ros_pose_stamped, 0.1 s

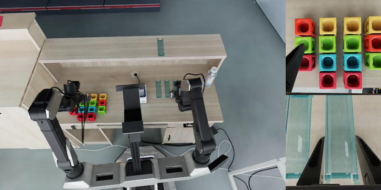R 443 -310 21, 80 -7 -60, -10 -100 -1, 40. L 391 316 158, 64 -6 -76, -10 -100 0, 105. Camera -190 -30 1108, 50 -3 -87, -10 -99 -2
right_pose: {position: {x: 0.4430, y: -0.3104, z: 0.0211}, orientation: {x: 0.893, y: -0.045, z: 0.448, w: 0.016}}
right_gripper: {position: 0.0401}
left_pose: {position: {x: 0.3908, y: 0.3158, z: 0.1581}, orientation: {x: 0.938, y: -0.047, z: 0.343, w: 0.015}}
left_gripper: {position: 0.1052}

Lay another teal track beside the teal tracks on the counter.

right_pose: {position: {x: 0.4432, y: -0.3104, z: 0.0209}, orientation: {x: 0.893, y: -0.045, z: 0.448, w: 0.016}}
right_gripper: {position: 0.0282}
left_pose: {position: {x: 0.3907, y: 0.3157, z: 0.1581}, orientation: {x: 0.938, y: -0.047, z: 0.343, w: 0.015}}
left_gripper: {position: 0.1059}
